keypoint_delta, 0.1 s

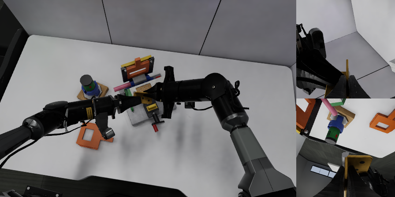R 3 616 271, -74 64 23, -6 27 -96, 3. L -35 631 252, 93 23 28, -31 91 27, 3. Camera 870, 0 92 38, 100 0 0

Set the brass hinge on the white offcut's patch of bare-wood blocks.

R500500500501496512499503488 L500500500501496499499504501
